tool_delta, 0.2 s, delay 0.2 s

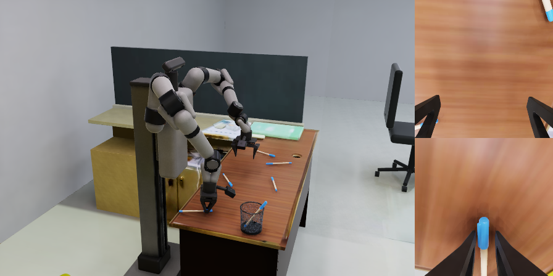R -2 844 1441, -9 100 0, 2 0 -100, 20. L 190 768 1846, -3 100 1, -95 -3 31, 89. Base. Camera 857, 0 34 94, 100 0 0

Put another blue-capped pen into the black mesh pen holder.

R500502500500500500480
